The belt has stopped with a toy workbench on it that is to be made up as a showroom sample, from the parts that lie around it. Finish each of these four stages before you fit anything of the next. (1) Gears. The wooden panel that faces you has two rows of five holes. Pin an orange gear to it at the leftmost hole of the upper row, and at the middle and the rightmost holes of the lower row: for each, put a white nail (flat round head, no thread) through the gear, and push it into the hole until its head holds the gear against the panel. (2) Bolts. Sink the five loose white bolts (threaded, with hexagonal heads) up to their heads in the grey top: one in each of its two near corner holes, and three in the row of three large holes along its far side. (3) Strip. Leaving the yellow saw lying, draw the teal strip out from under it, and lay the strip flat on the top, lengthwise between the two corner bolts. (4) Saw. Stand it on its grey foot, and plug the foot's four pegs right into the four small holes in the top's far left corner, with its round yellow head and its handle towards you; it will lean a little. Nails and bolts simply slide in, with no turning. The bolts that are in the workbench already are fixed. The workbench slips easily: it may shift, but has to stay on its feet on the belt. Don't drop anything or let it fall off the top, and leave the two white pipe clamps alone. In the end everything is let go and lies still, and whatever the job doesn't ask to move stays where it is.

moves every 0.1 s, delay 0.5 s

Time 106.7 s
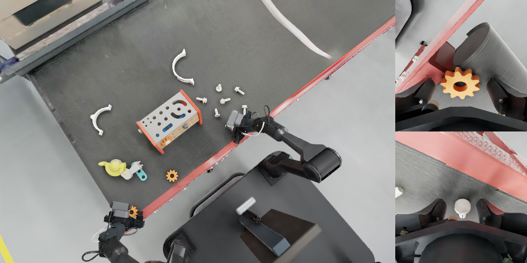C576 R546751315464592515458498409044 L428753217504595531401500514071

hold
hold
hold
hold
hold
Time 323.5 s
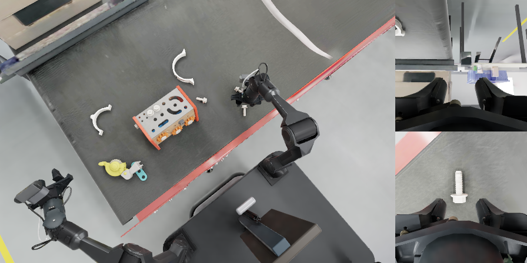C576 R560745343498600498400498501043 L362703256444549567424500435038

R501499499
R502499499
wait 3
R500505499
R500510500
R499513500
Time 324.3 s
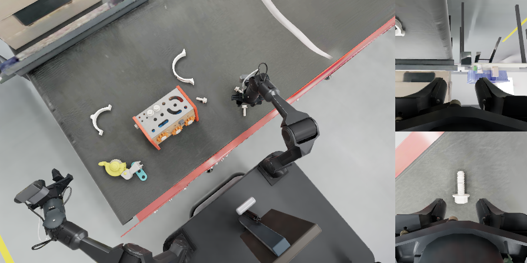C576 R561745343499600497400499501043 L362703256444549567424500435038

R499515500
R499512501
R499511501
R499511500
R500513500
R500512500
R500509500
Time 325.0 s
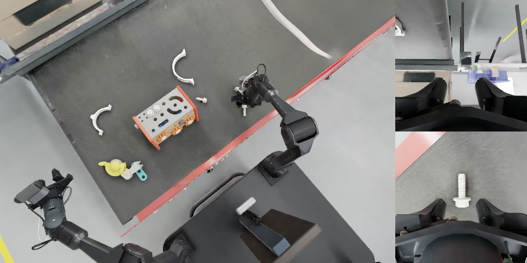C576 R561747343500600497400500500043 L362703256444549567424500435038

R500506501
R500504500
R500503500
R500503500
R500503500
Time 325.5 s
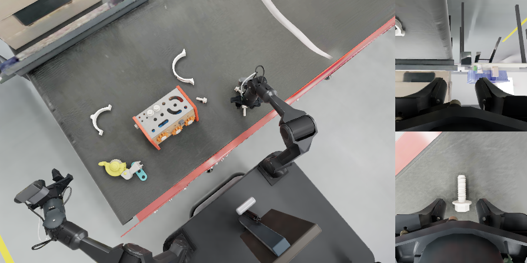C576 R561751343500600497400500500043 L362703256444549567424500435038

R500503500
R500503500
R500503500
R500502500
hold
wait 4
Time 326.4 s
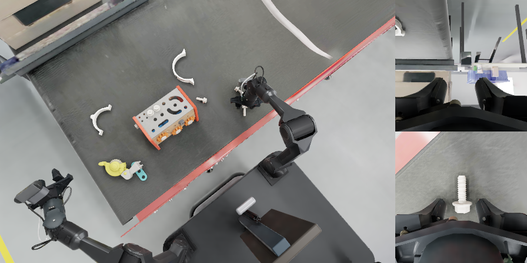C576 R561752343500600497400500500043 L362703256444549567424500435038

R500500500500499500460
R500500500500499500460
R500500500500499500470
R500500500500500500472
R500500500500500500472
R500500500500500500472
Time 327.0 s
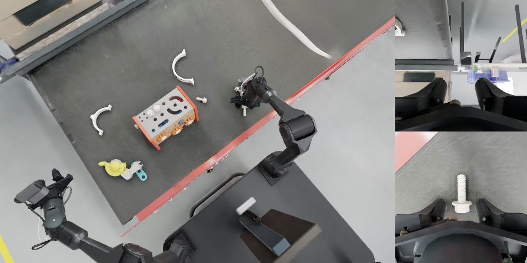C576 R561752343500600497400500500036 L362703256444549567424500435038

R499487500500499501490
R497474501
R486463504502494505490
R475456506505490509490
R464456507507486513490
R457457506508484516490
R454458505509482516490
R453458504509482517490
R453457502510481517490
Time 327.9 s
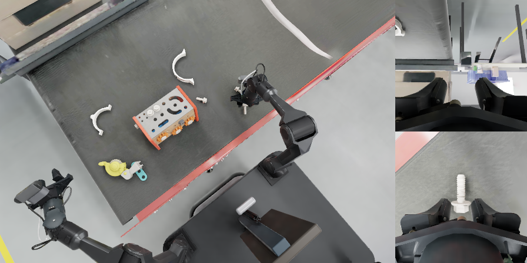C576 R559746344499600498400499497029 L362703256444549567424500435038

R454457501510481517490
R467467500508487513490
R480477500505493509490
R490484500503498506490
R493486501503499505490
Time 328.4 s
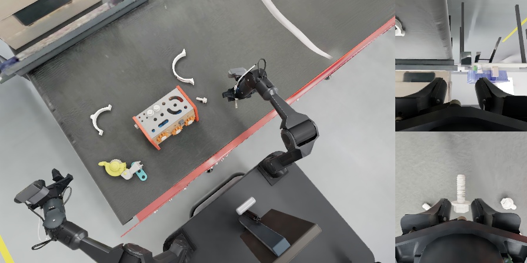C576 R544733347481598505405482475029 L362703256444549567424500435039

R493486502503499505490
R493486502503499505490
R493486502502500505490
R493486502502500505490
R493487501502500504490
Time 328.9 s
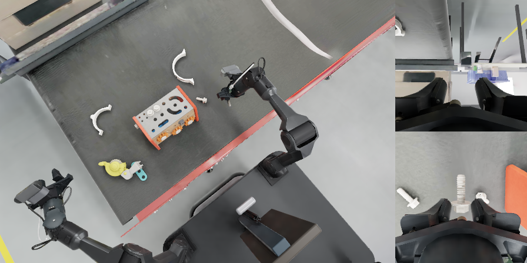C576 R535727346471596506411476461029 L362703256444549567424500435039

R494488501502500504490
R494488501502500505490
R494488502502500505490
R494488502502500504490
R494488502502500504490
R494488501502500504490
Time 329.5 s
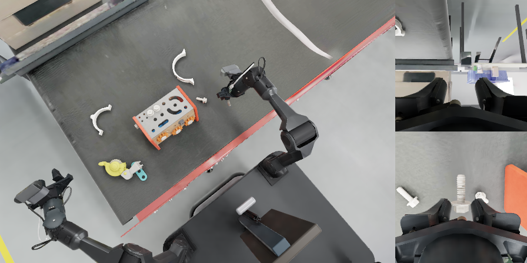C576 R535726346471595506411475461029 L362703256444549567424500435039

R494489502502500504490
R494489502502500504490
R494489502503500504490
R494489502502500504490
R494489502502501504490
R495489502502501504490
R495489502502501504490
R495489502503500504490
R495489502503500504490
R495489502502500504490
R494488503502500504490
R494487503503500504490
R494487502503500504490
R494488502502500504490
R494489502502500504490
R494489502502500504490
R494489502502501504490
R494489502502501504490
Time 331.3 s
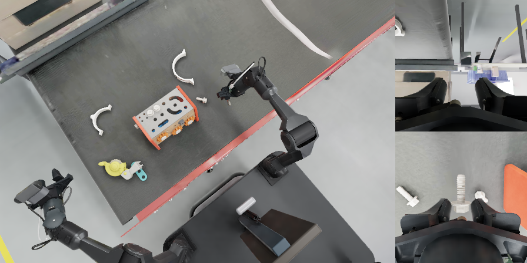C576 R535726346471595506411475461029 L362703256444549567424500435039

R494489502502500504490
R494489502502500504490
R494489502502500504490
R495490502502500504490
R494489502502500504490
R494489502502500504490
R494490502502500504490
R495490502502500504490
R495490502502500504490
R495490502502500504490
R494491501502500504490
R494491501502500504490
R495491501502500504490
R496492502502500504490
R495492502502500504490
R495492501503500503490
R496492501503500503490
R496492502502500503490
R496492502502500503490
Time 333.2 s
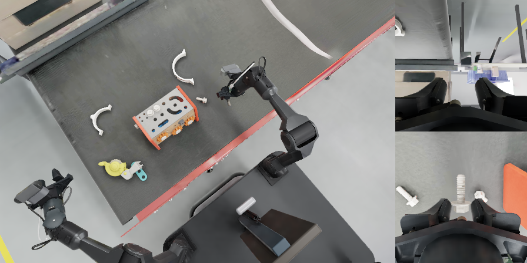C576 R535725346470595506411475461029 L362703256444549567424500435039

R496492502502500503490
R496492502502500503490
R496492502502500503490
R496492502502500503490
R496492502502500503490
R496493502502500503490
R497494501502500503490
R498496501
R498497502
R499499502
R499499502
R499499502
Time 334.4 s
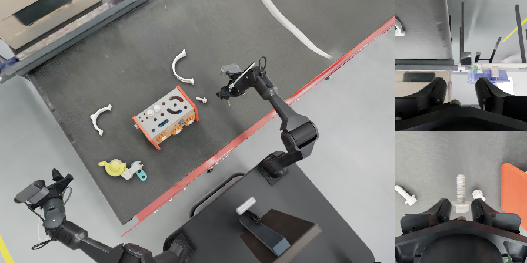C576 R534724346469595506412474460029 L362703256444549567424500435039

R499499502
R499499502
R499499502
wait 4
R487490499503495504490
R473480498507489508490
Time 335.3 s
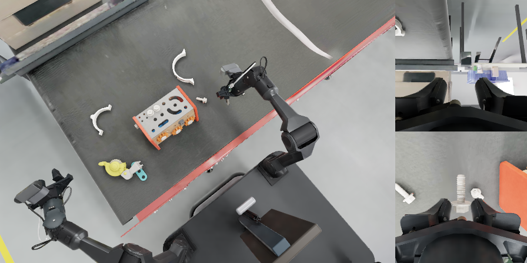C576 R533723346467594507412473460029 L362703256444549567424500435039

R462472498509484512490
R457468496511482514490
R456468495511482514490
R456470494511482514490
R456469493511482514490
R455471493511482515490
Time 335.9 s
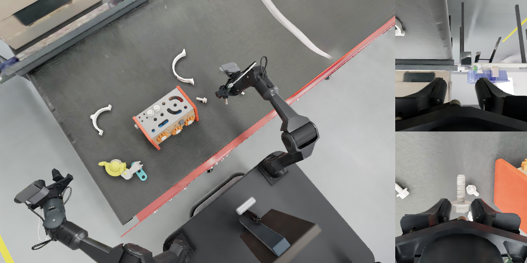C576 R529720347462592509416470454029 L362703256444549567424500435039

R454473493511483515490
R454475493512484515490
R453476492512484515490
R453475491512485516490
R466482494508490512490
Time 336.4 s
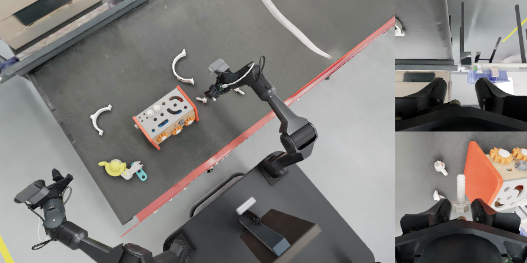C576 R513708345444582510437465430029 L362703256444549567424500435039

R466482493508490512490
R462481492509489513490
R455479491512488516490
R452478488513487517490
R451480488514488518490
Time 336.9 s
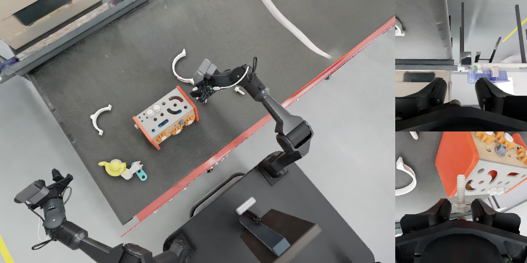C576 R497700341428569507462469413029 L362703256444549567424500435039

R451482488514489518490
R464485491510493513490
R469489492508494512490
R472491492507495511490
R472492492508495511490
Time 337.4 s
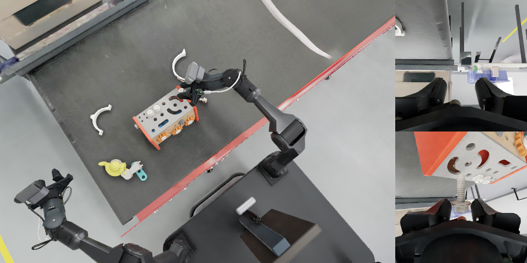C576 R483695338418557503482479404029 L362703256444549567424500435039

R477493493506497509490
R483496492503498507490
R490499494501499505490
R493501494499499504490
R495502495498499503490
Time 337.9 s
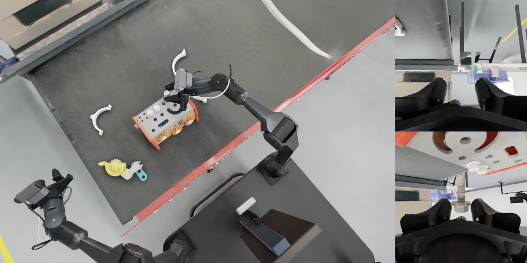C576 R469695335410544501496492400029 L362703256444549567424500435039

R495501494498499503490
R495500493498499503490
R495500493498499504490
R495498493498498503490
R496496493498498503490
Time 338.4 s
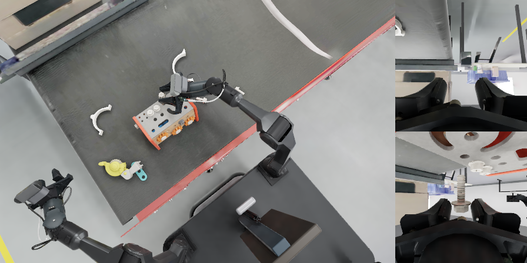C576 R464697335408540501498499400029 L362703256444549567424500435039

R497493492498499503490
R497491492498499503490
R498491492497499503490
R498489492497498503490
R498489492497498503490
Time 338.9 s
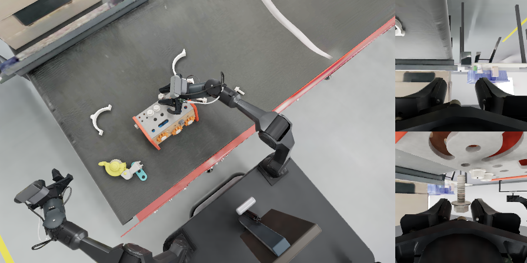C576 R464701335408539502498500400029 L362703256444549567424500435039

R498489492497498503490
R498489491497498503490
R498489491497498503490
R498490493498499503490
R498490494498499503490
R498491494498499502490
R499491493498498502490
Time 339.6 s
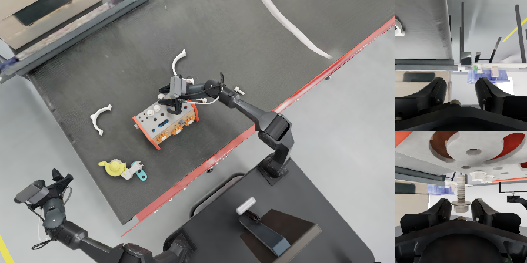C576 R463701335408539502498500400029 L362703256444549567424500435039

R499491493498498502490
R499491493
R499491494
R499491494
R499491494
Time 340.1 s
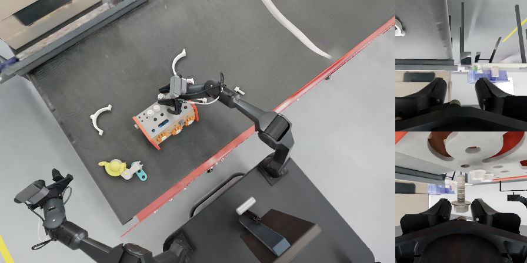C576 R463701335408539502498499400029 L362703256444549567424500435039

R498491493
R498491493
R498490493
R498489493
R498490492
R499490493
R499491493
R499491493
R499491493
R499491493
R499491493
R499491494
R500492495
R500493497
R500495498
R500495498
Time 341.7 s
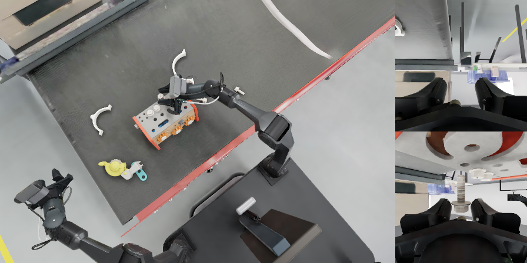C576 R463701334408539502498499400029 L362703256444549567424500435039

R500495498
R500495498
R500495498
R500495499
R500496499
R500498500
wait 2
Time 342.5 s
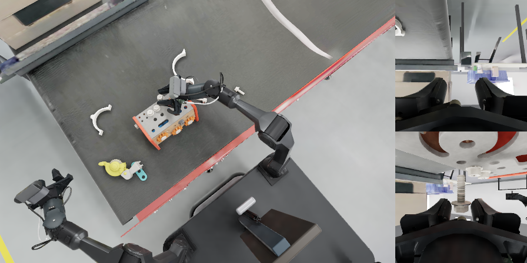C576 R463700333408538500499498400029 L362703256444549567424500435039

R500503500
R500506500
R501509500
R501512501
R501513502
R501513503
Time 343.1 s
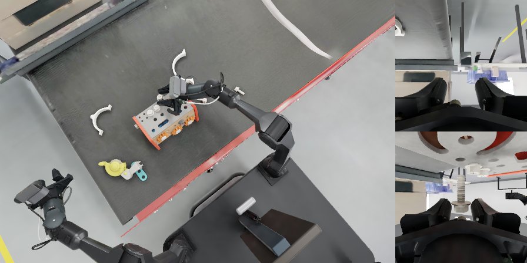C576 R463699333407538500499498400029 L362703256444549567424500435039

R501512503
R500510503
R500508503
R500508502
R500508502
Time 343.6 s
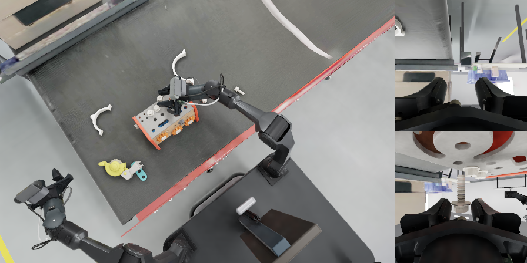C576 R463700332407537499500498400029 L362703256444549567424500435039

R500508503
R501508503
R501508502
R500508502
R500508502
R500508503
R501508503
R501508503
R500508502
R500512502
R501516503
R501519504
R501521503
R500519503
R499517502
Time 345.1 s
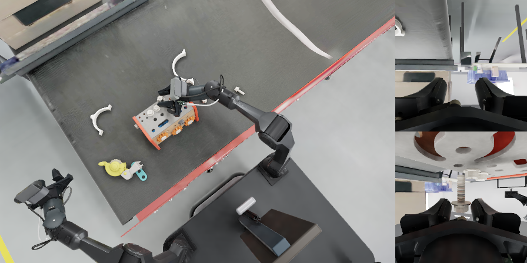C576 R463701332407536500500498400029 L362703256444549567424500435039

R499515502
R498514502
R496514501
R495514501
R495513502
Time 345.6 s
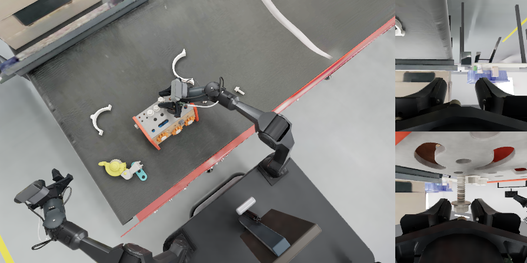C576 R463704332407536500500499400029 L362703256444549567424500435039

R497513501
R500512501
R502511500
R503510499
R503510499
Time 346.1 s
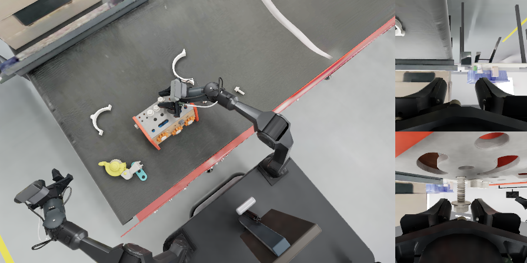C576 R462706333407536501499498400029 L362703256444549567424500435039

R502508499
R501506499
R501506499
R501506499
R501505500
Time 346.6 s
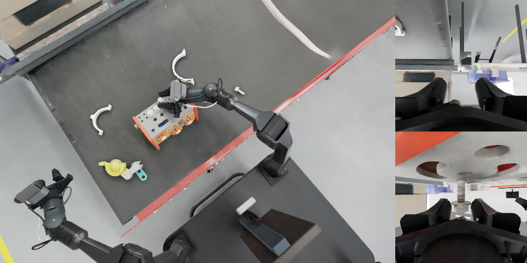C576 R462707333407536501499498400029 L362703256444549567424500435039

R501506499
R501506499
R501506499
R501506499
R501506500
R501505500
R501503499
R500504499
R500504499
R500503499
R501503499
R500503499
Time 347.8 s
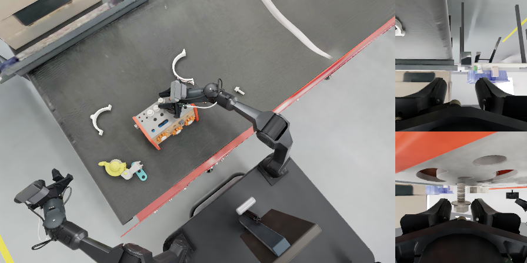C576 R462708333407537500499498400029 L362703256444549567424500435039

R500503500
R500502500
R500502500
R500502499
R500502499
R500503499
R500503500
R501506500
R501510500
R501514500
R501516500
R501514500
R501512500
R500509500499499499514
R500508500499499499511
R500508500499499499509
R500507500
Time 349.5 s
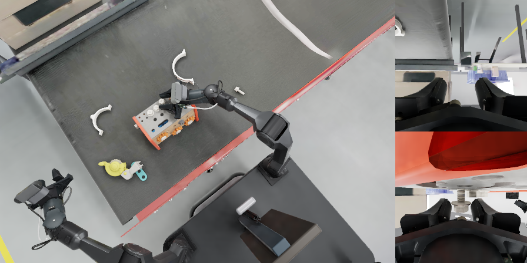C576 R463710333407536501499499400029 L362703256444549567424500435039

R501507500
R501507500
R508497500
R516486500
R527476504499499498500
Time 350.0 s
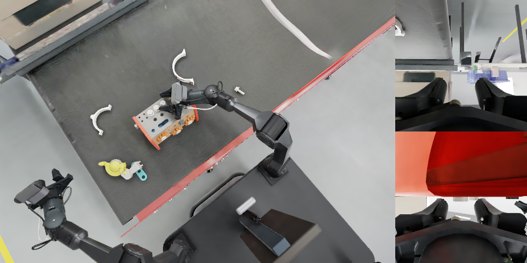C576 R463711333407536501499499400039 L362703256444549567424500435039

R534468507500499497500
R538474512500500494500
R539482516500501492500
R539488519500502491500
R540496520499504489500
R541502522499506488500
R541507523499507487500
